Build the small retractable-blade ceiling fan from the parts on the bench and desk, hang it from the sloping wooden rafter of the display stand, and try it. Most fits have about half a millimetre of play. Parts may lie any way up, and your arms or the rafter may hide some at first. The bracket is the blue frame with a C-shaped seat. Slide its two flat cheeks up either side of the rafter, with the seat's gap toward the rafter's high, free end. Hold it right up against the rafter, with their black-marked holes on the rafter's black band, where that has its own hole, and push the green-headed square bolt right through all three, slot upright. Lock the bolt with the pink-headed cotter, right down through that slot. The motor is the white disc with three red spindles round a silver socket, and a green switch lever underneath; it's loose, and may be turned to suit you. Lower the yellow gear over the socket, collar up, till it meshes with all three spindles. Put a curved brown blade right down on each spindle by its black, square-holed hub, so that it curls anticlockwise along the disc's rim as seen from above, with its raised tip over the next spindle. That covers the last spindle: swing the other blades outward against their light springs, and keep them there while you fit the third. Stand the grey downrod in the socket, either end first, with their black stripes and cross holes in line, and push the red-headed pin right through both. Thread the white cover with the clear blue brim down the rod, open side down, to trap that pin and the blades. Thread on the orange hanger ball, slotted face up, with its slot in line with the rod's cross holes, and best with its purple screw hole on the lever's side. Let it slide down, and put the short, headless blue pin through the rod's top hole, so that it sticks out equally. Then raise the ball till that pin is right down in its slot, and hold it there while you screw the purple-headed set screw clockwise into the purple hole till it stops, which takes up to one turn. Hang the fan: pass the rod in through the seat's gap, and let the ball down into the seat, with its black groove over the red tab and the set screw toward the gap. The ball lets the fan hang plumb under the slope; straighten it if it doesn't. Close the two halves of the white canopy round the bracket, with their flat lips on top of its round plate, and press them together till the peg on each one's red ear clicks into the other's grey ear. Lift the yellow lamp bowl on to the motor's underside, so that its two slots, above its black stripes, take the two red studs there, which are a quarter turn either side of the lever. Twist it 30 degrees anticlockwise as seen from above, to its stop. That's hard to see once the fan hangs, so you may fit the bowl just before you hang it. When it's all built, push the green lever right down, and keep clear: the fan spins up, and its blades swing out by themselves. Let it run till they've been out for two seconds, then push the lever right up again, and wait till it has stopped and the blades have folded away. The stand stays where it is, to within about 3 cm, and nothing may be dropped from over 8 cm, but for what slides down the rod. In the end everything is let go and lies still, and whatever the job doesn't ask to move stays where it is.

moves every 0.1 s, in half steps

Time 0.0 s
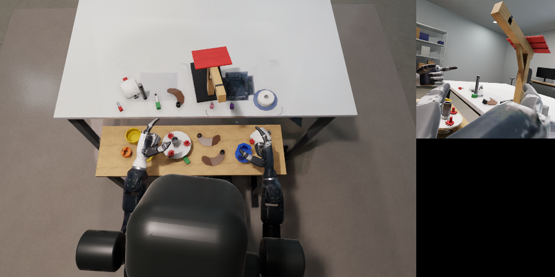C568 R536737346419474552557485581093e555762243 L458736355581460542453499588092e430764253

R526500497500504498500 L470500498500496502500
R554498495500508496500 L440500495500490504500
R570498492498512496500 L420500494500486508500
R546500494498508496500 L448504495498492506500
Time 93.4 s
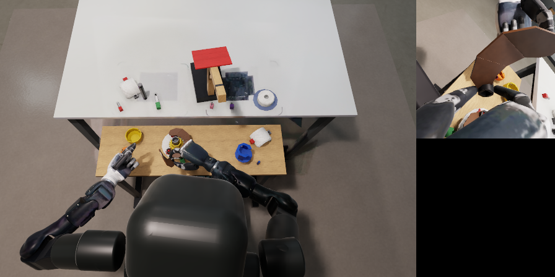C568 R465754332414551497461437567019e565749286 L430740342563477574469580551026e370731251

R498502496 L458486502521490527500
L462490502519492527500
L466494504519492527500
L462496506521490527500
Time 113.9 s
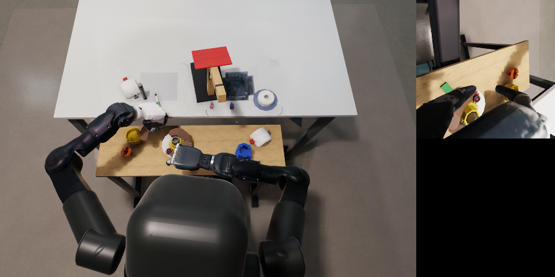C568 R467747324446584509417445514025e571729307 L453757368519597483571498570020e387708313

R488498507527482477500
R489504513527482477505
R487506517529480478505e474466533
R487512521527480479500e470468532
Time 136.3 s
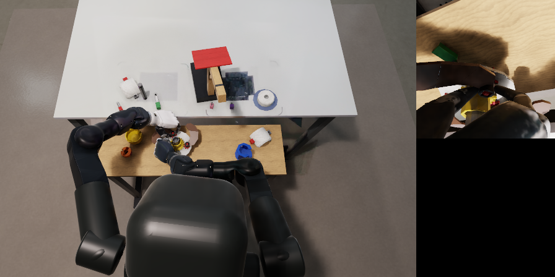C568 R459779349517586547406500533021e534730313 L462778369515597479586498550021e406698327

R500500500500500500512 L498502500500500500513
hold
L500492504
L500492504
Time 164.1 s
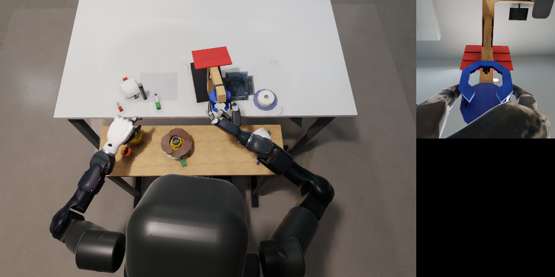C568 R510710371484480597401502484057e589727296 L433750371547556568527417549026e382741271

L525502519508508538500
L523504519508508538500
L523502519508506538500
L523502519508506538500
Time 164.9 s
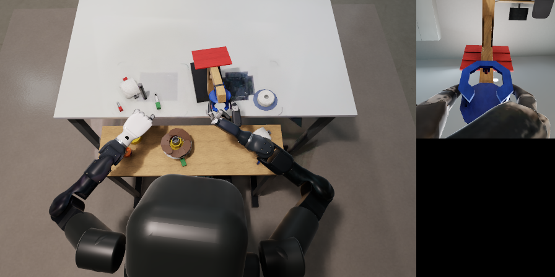C568 R510710371484480597401502484057e589727296 L441755377518567572571441538026e382736284

L523502519508508538500
L523504521508506538500
L525504521508508538500
L523506521506508538500
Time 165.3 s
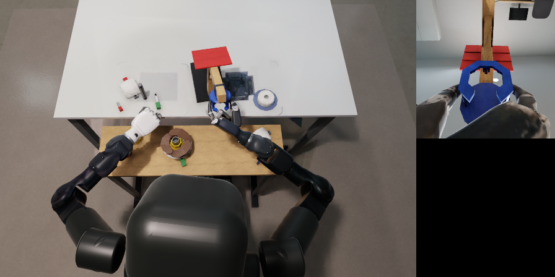C568 R510710371484480597401502484057e589727296 L444757381502567575586460533026e384733291

L523506521506508538500
L521506523508508538500
L519510525508508538500
L513514527506506538500
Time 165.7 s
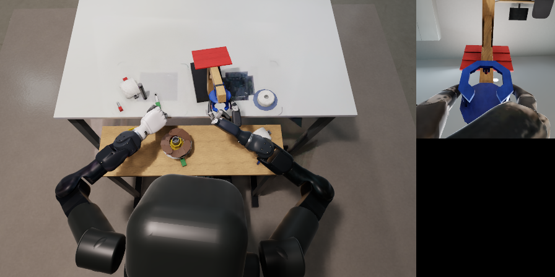C568 R510710371484480597401502484057e589727296 L447759385489561578595483527026e387730298

L512516529506506536500
L509508522505504522500e510472536
L505506518503502510500e505476528
L497504520502502508500
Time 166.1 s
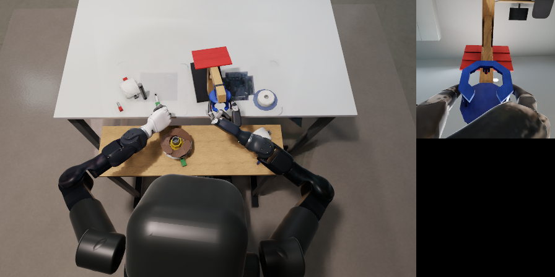C568 R510710371484480597401502484057e589727296 L449762388483558580597496524026e390727303

L491506522502500506500
L497508516502502506500
L499510514
L501510512500502504500
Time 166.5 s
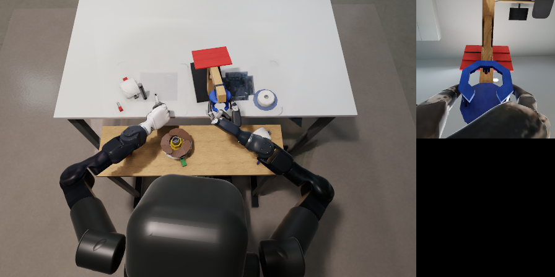C568 R510710371484480597401502484057e589727296 L447764391481556580597499524026e391726305

L499508514
L501506510e505488512
L500504504e501488510
hold
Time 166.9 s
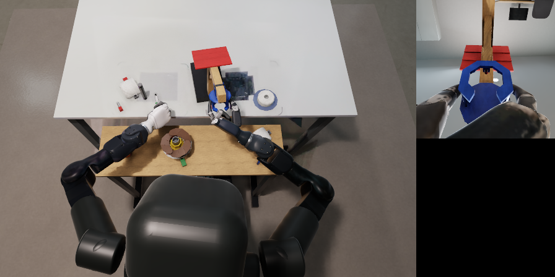C568 R510710371484480597401502484057e589727296 L448765393481556581597499523026e392725307

L496498502
L496500502
hold
hold
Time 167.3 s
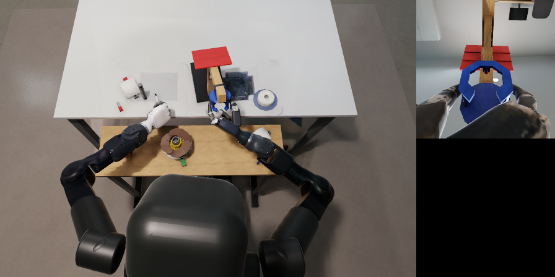C568 R510710371484480597401502484057e589727296 L448764393481556581597500523026e392725307

hold
hold
L498506508
L495510514500500502500
L495508510
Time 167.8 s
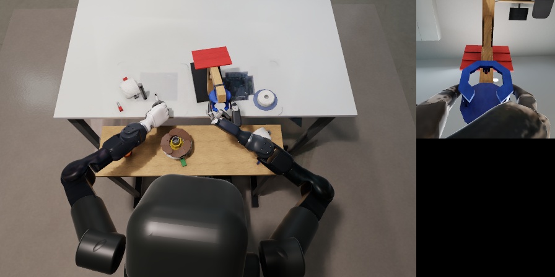C568 R510710371484480597401502484057e589727296 L446766395480556580597500524026e392725307

L502506508
L505506510
L501508512
L503508512
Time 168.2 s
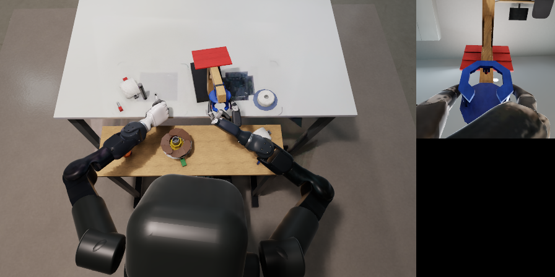C568 R510710371484480597401502484057e589727296 L446767396480556580597500524026e394725308

L501508512
L503508512
L502504508
L504502504
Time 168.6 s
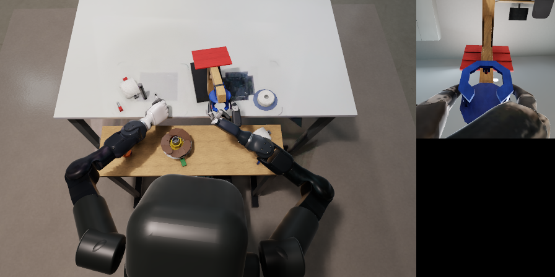C568 R510710371484480597401502484057e589727296 L445768398480556580597500524027e395725309

L504500500
L504500500
L504500500
L504500500
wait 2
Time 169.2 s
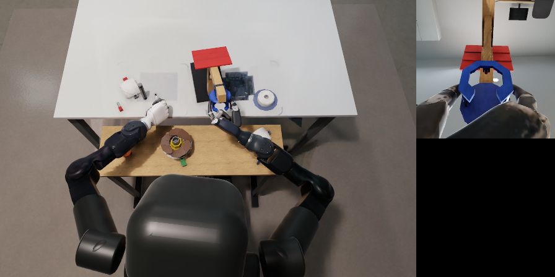C568 R510710371484480597401502484057e589727296 L446768398480556581597500524027e395725309

L504500500
L504500500
hold
hold
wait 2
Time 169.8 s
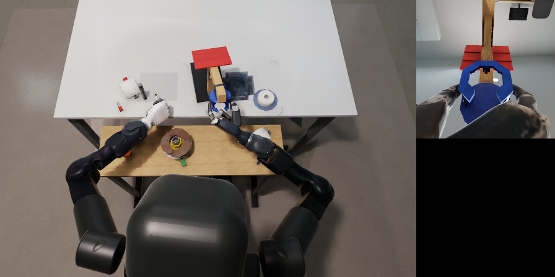C568 R510710371484480597401502484057e589727296 L446768398481556581597500523027e396725309

L500500500500500500471
L500500500500500500471
L500500500500500500489
L500500500500500500489
L500500500500500500489
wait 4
L500478500
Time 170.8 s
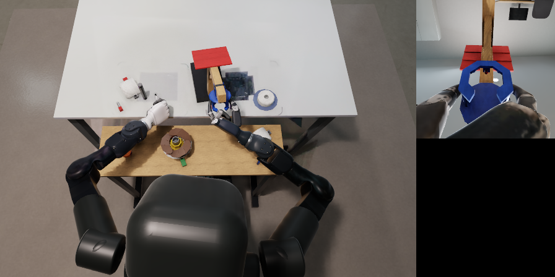C568 R510710371484480597401502484057e589727296 L446768398480556581597500523016e395725309

L500458500
L496430498493502486490
L488410499489504473490
L482406499488504469490
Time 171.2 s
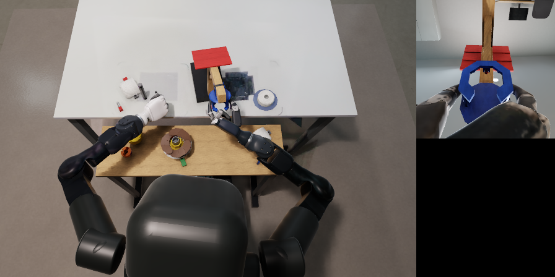C568 R510710371484480597401502484057e589727296 L447757397490564576597490522016e391720310

L484416495488504469490
L491430486488506469490e460448498
L497436484488506469490e464448498
L497438484488506471490
